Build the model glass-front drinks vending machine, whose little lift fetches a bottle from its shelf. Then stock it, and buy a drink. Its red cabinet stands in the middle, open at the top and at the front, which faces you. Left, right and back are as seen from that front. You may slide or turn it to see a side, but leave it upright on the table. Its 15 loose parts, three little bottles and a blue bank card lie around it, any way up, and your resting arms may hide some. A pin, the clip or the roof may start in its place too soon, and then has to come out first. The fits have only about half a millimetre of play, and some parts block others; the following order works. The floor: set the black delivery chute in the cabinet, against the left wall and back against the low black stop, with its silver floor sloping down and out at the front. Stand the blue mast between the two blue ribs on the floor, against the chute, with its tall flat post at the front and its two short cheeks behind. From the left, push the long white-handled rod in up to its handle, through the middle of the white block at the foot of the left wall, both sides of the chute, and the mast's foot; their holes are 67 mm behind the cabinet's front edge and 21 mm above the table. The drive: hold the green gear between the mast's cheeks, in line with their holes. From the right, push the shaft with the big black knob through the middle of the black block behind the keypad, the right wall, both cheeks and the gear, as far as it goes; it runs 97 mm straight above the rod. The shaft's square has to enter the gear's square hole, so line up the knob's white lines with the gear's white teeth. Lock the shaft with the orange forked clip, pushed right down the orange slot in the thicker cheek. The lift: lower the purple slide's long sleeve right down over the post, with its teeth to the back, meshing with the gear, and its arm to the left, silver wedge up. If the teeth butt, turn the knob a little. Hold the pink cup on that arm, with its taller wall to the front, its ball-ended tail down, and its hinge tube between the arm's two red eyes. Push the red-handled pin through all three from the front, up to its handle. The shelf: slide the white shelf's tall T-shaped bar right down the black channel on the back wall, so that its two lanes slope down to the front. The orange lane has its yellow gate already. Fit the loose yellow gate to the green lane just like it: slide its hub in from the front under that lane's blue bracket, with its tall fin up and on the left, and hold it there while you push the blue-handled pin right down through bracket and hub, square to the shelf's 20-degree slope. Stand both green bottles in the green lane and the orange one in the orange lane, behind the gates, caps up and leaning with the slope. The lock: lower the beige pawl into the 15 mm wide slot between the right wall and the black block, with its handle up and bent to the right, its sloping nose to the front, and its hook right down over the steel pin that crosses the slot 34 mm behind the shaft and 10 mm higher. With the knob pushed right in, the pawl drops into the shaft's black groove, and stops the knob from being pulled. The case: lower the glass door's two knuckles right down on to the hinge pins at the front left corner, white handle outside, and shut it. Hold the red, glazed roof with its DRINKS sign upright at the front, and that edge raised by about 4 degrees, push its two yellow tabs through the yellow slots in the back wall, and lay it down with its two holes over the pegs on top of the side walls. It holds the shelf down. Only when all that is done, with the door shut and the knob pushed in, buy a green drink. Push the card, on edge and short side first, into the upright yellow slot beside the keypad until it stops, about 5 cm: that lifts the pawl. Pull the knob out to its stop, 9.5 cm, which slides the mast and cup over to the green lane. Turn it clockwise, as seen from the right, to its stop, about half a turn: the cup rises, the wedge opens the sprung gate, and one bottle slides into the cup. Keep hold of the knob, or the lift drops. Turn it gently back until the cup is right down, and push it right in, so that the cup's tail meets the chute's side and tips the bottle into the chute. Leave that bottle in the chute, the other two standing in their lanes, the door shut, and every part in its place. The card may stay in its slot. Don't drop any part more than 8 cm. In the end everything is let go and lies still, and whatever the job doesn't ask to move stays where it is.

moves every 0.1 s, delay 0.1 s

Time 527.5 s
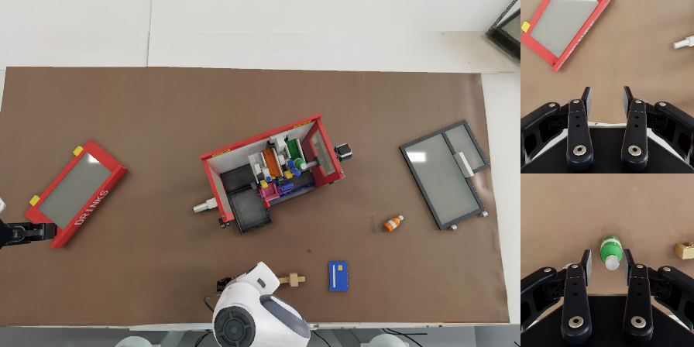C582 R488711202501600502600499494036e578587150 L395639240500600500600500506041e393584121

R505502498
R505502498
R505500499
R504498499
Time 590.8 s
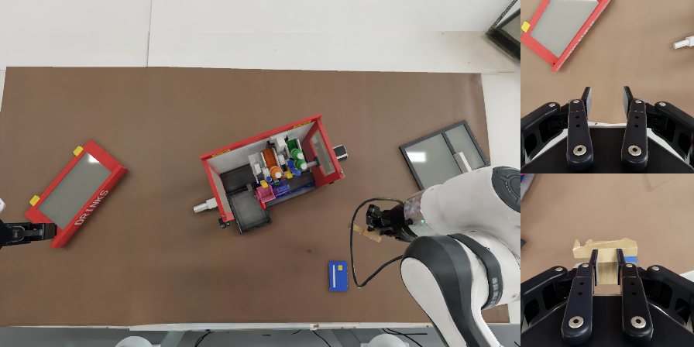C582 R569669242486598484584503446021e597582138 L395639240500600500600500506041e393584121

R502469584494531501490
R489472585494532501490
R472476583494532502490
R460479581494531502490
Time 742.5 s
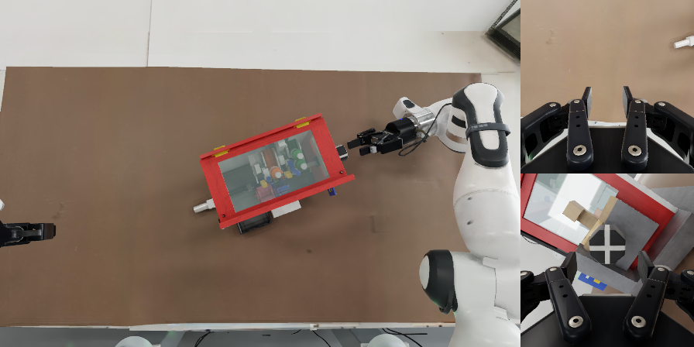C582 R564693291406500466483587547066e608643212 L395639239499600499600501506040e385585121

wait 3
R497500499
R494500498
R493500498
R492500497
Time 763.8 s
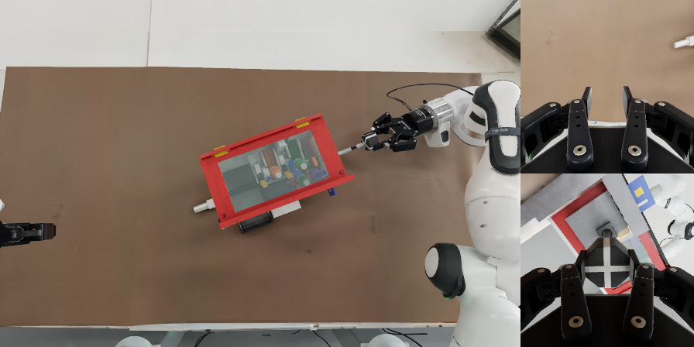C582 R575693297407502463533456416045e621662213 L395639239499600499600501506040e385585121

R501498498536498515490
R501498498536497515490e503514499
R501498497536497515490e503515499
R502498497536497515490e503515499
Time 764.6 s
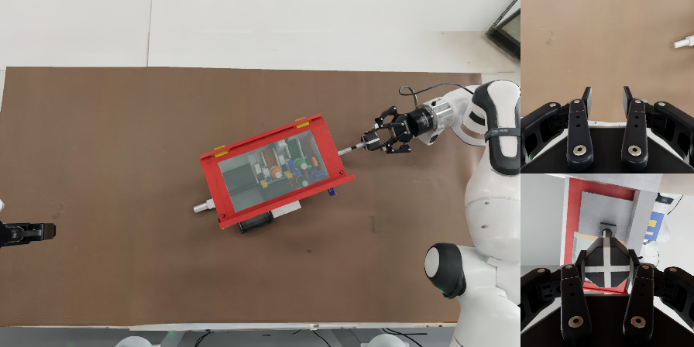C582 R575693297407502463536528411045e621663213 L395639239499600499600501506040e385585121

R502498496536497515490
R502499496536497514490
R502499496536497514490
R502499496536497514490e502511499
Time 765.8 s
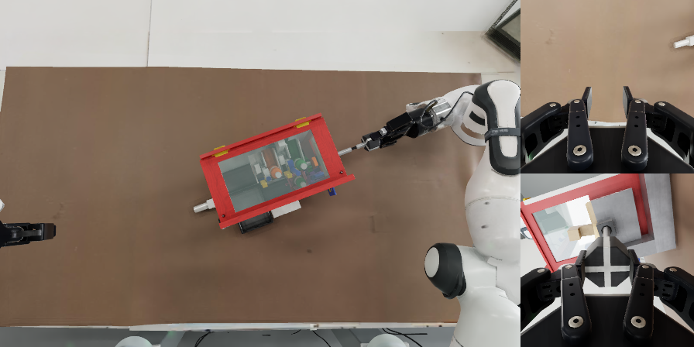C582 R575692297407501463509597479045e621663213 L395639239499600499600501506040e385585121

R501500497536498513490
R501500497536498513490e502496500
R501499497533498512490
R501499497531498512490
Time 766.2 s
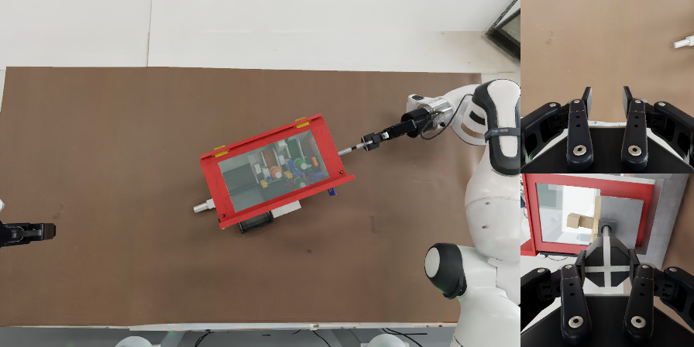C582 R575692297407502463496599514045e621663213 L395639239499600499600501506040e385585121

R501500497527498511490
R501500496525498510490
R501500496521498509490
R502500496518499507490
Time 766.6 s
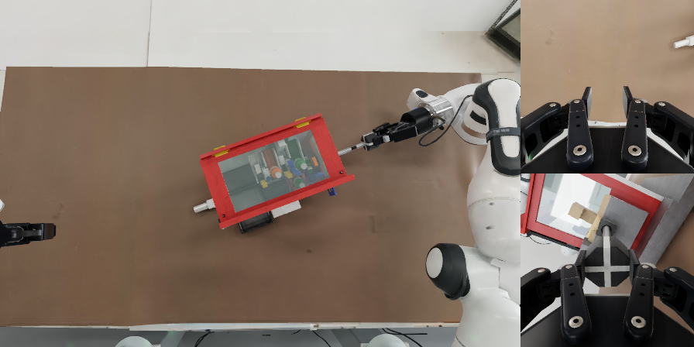C582 R575692297407502463486591539045e622663213 L395639239499600499600501506040e385585121

R502500496514499506490
R502500496511499505490
R501500496507499503490
R501499496505499502490
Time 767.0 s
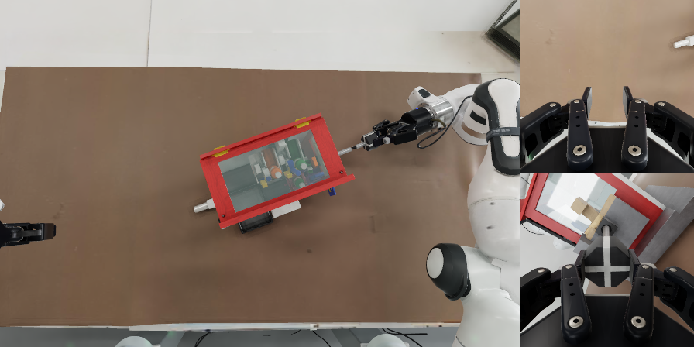C582 R575692297407502463482585550045e622662213 L395639239499600499600501506040e385585121

R501499496504499502490
R501499496503499501490
R501499496503499501490
R501499496
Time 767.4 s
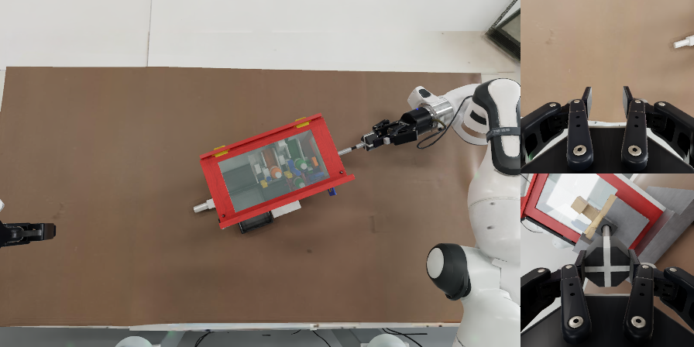C582 R575692297407503463481583552045e622662213 L395639239499600499600501506040e385585121

R501499496
R501500496
R501500496
R501500496
R501499497
R501499497
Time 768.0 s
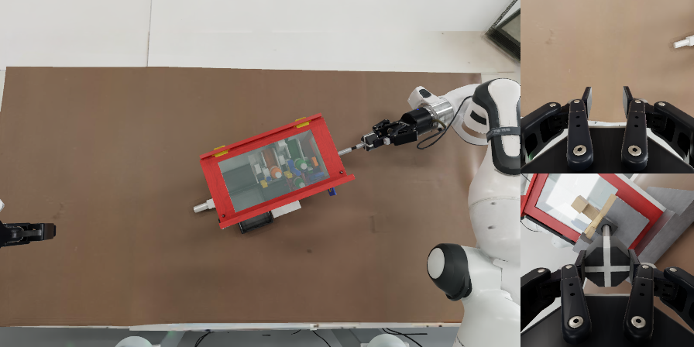C582 R575692297407502463481583553045e622661213 L395639239499600499600501506040e385585121

R501499497
R498500497501501501490
R495500496500504501490
R493500496500505500490
R490499496499504500490
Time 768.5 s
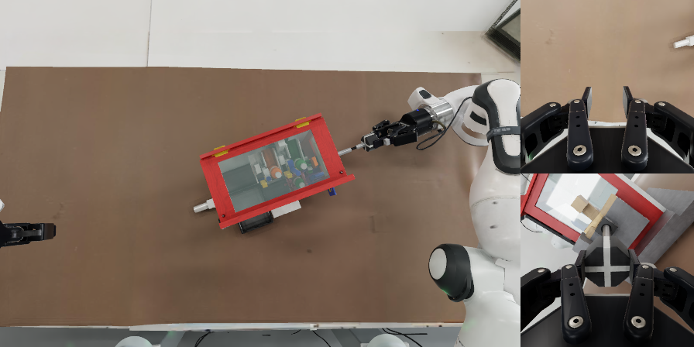C582 R576693297407501464481583553045e621657212 L395639239499600499600501506040e385585121

R488499496500503499490
R487499496
R488500497
R489500497
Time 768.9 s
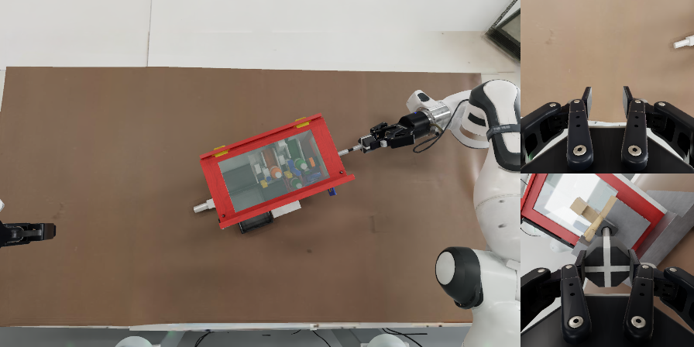C582 R573692295406502466482583553045e620650212 L395639239499600499600501506040e385585121

R492500498
R492500498
R492500498
R493500498
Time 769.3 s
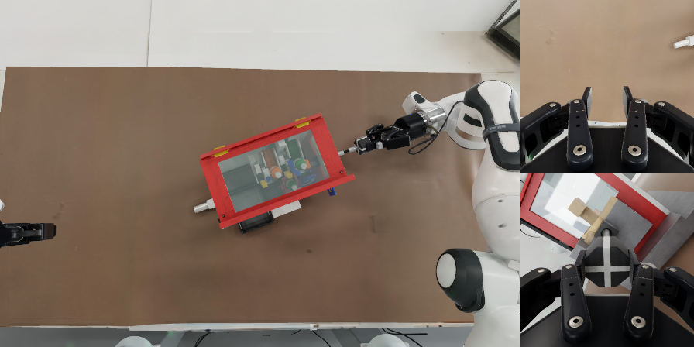C582 R570692294406501466482583553045e618647212 L395639239499600499600501506040e385585121

R492500498
R491500498
R492500498
R492500498
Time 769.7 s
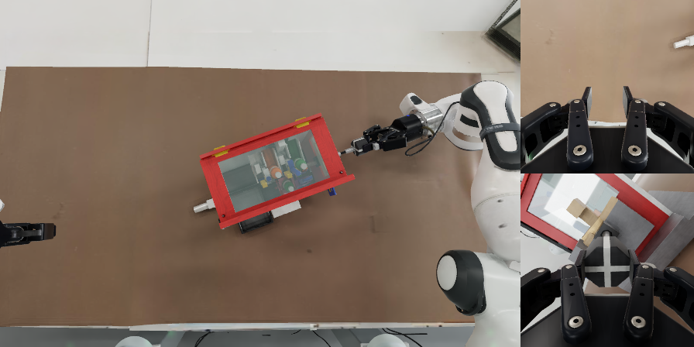C582 R568692293406501466482583553045e617645212 L395639239499600499600501506040e385585121

R492500498
R493500498
R493500498
R492500498
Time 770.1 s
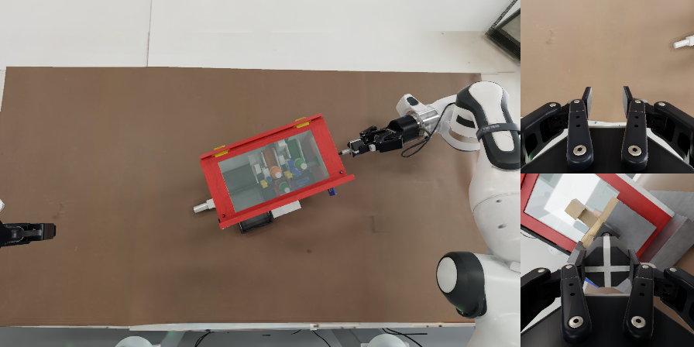C582 R565692293406502466482583553045e615642211 L395639239499600499600501506040e385585121

R493500498
R492500498
R492500498
R493500498
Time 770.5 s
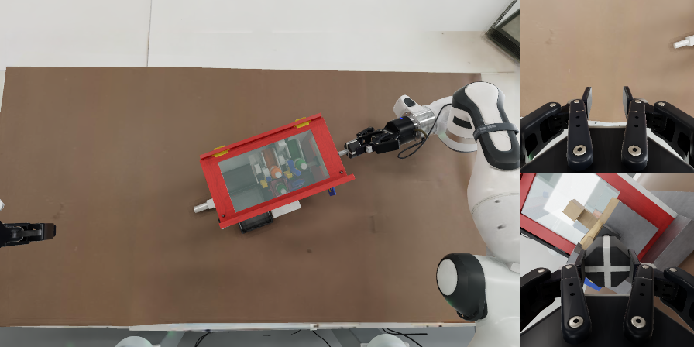C582 R563692292406502466482583553045e614641211 L395639239499600499600501506040e385585121

R493500498
R492500498
R493500499
R493500498
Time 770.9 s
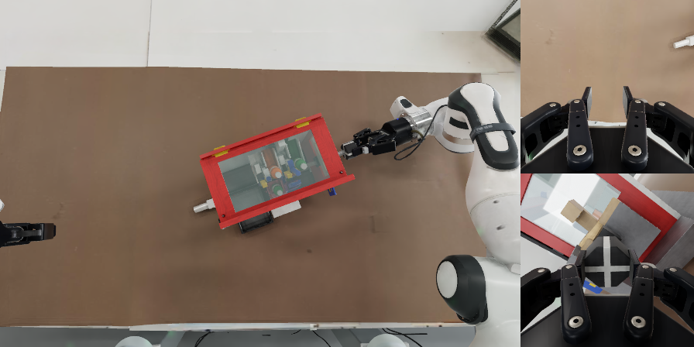C582 R560692291406502466482583553045e613639211 L395639239499600499600501506040e385585121

R492500498
R494500499
R493500499
R493500499
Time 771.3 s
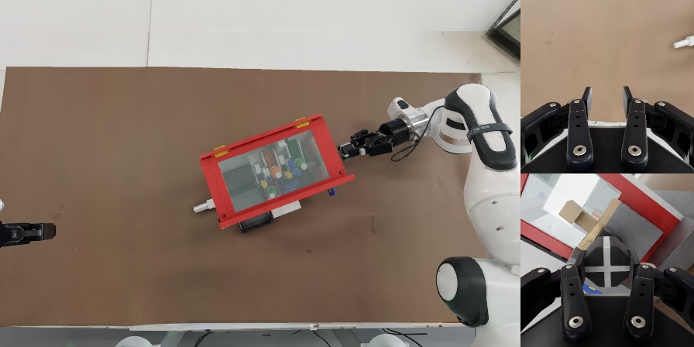C582 R558692290406502466483583553045e612637210 L395639239499600499600501506040e385585121

R492500499
R492500498
R492500498
R491500498
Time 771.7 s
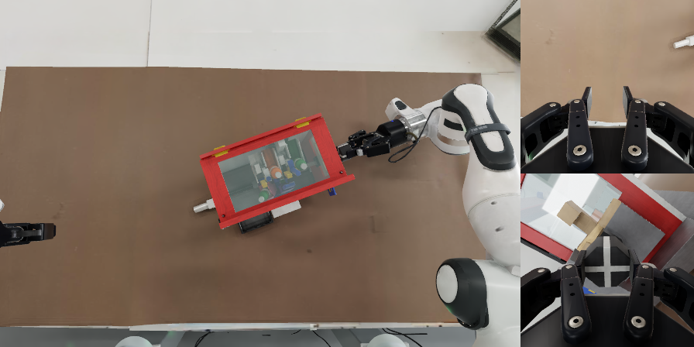C582 R556692289406502466483583553045e610636210 L395639239499600499600501506040e385585121

R491500498
R491500498
R491500498
R491500498
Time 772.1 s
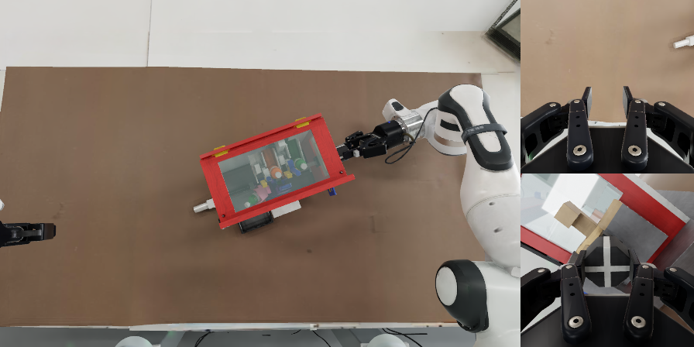C582 R554692289406502466483583553045e609634210 L395639239499600499600501506040e385585121

R491501498
R491501498
R490501497
R489500497
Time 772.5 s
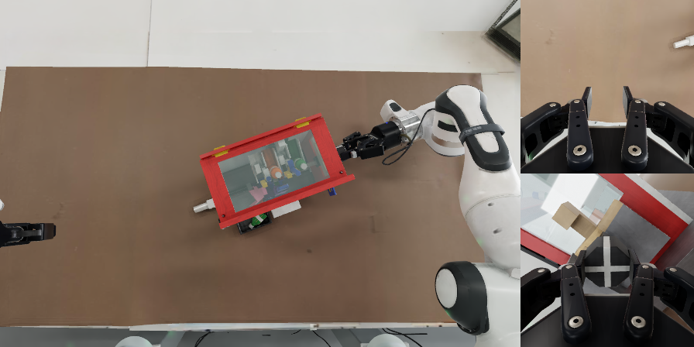C582 R552692288406503466483583553045e609633209 L395639239499600499600501506040e385585121

R487500496
R485500495
R500500500500500500490
hold
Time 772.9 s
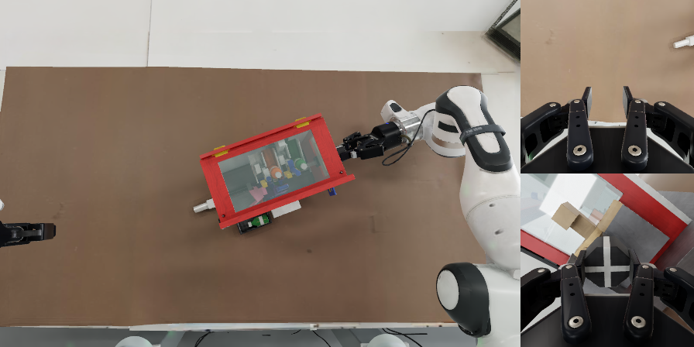C582 R552692288406503467484583553045e609632209 L395639239499600499600501506040e385585121

hold
hold
R500500500500500500524
R500500500500500500524
R500500500500500500524
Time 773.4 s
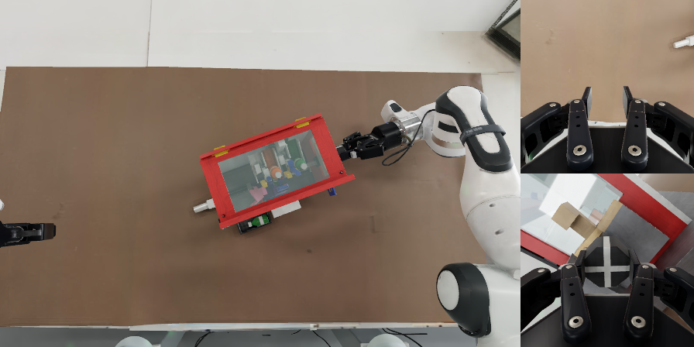C582 R552692288406503467484583553048e608632209 L395639239499600499600501506040e385585121

R500500500500500500518
R502499501500500500505
R504499502
R504498502
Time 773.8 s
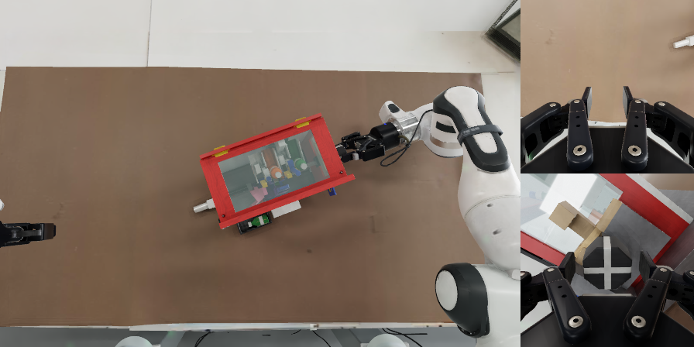C582 R551693287406503466484583553069e608632209 L395639239499600499600501506040e385585121

R504498502
R503498502
R503498502
R503498502
R503498502
R502498502
R501498502
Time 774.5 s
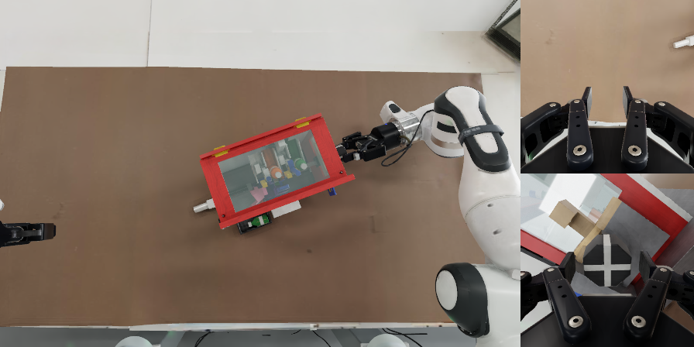C582 R552693287406504466484584553069e608632209 L395639239499600499600501506040e385585121

R508497506
R516497509
R523497512
R528498514
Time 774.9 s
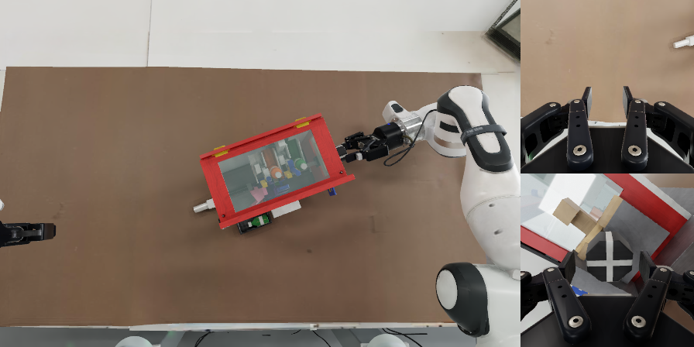C582 R554692288406504466485583553069e609632209 L395639239499600499600501506040e385585121

R528500515
R525502515
R521504514
R513504511
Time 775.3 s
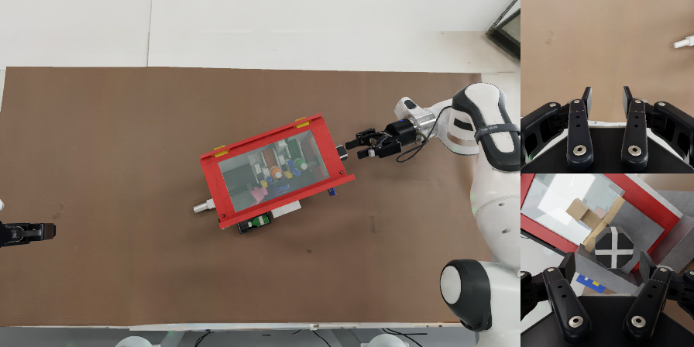C582 R562691290406505467485583554069e612634209 L395639239499600499600501506040e385585121

R511504510
R509503509
R510502509
R511501509
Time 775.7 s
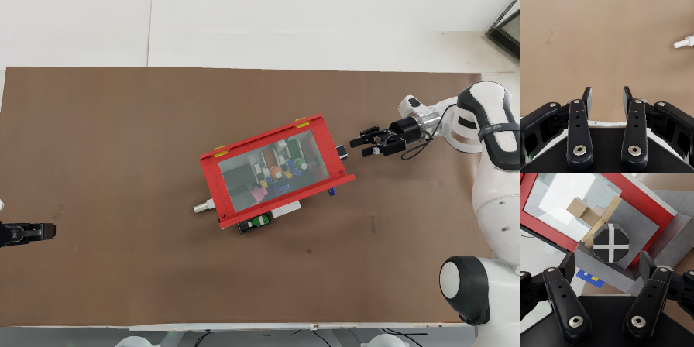C582 R565691291406504467485583554069e614638210 L395639239499600499600501506040e385585121

R512502509
R512502509
R509502508
R506503507
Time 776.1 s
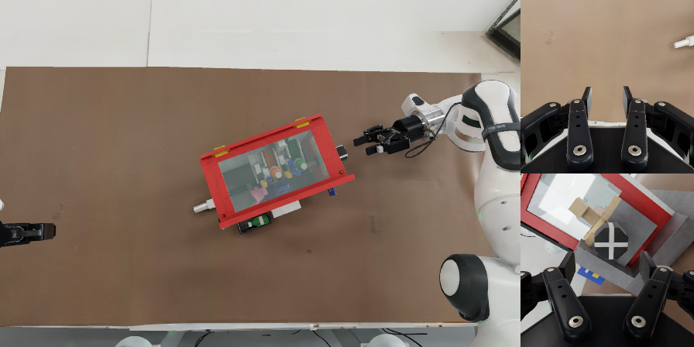C582 R568691292406505467485583554069e615639210 L395639239499600499600501506040e385585121

R504502506
R502502505
R502502505
R502502505
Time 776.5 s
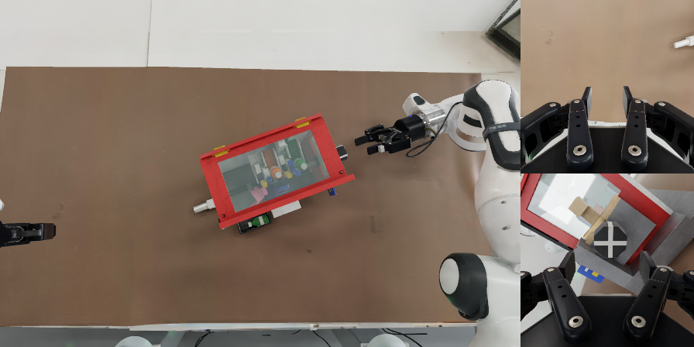C582 R568691293406505467485583554069e615641211 L395639239499600499600501506040e385585121

R502502505
R502502505
R502502505
R502501505
R502500505
R501498504
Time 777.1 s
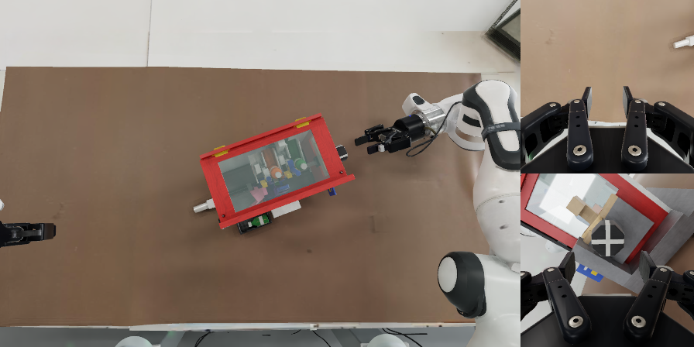C582 R569692293406504466485583553069e616642211 L395639239499600499600501506040e385585121

R500497502
R499497501
R498496501
R498496501
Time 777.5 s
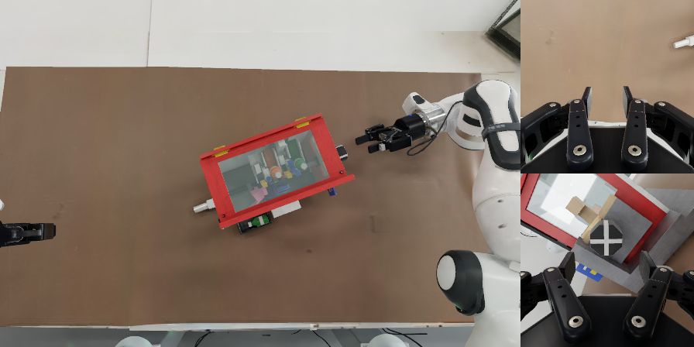C582 R569692294406504466484583553069e617644212 L395639239499600499600501506040e385585121

R498497501
R498497500
R498497500
R498497500
R498497500
R498497500
R498498500
R499498500
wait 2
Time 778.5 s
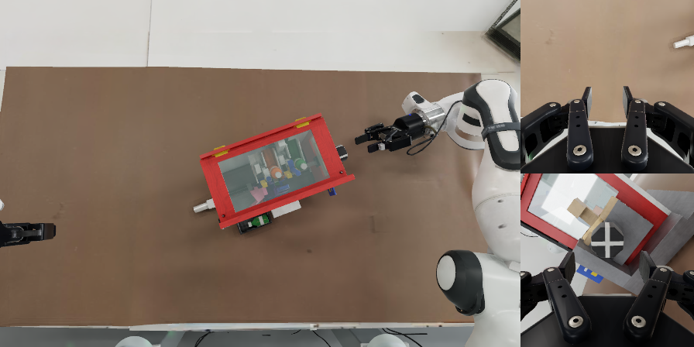C582 R569692294406503466484583553069e616644211 L395639239499600499600501506040e385585121

hold
hold
hold
hold
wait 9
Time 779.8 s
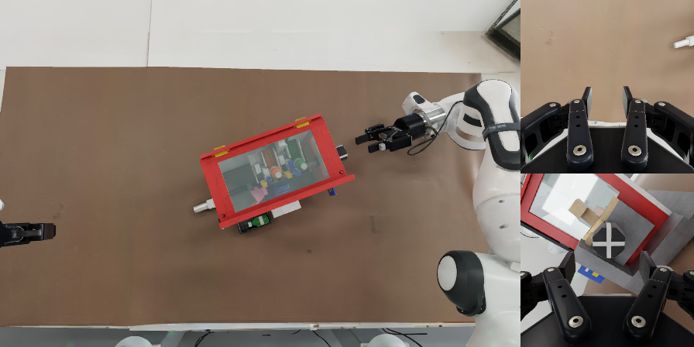C582 R569691294406503466484583553069e617644211 L395639239499600499600501506040e385585121

hold
hold
hold
hold
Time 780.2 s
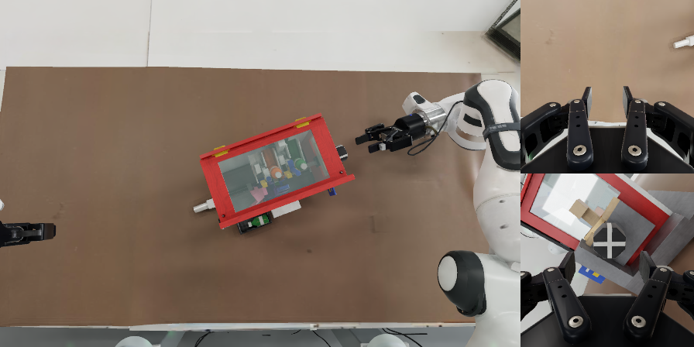C582 R569691294406503466484583553069e617643211 L395639239499600499600501506040e385585121

done
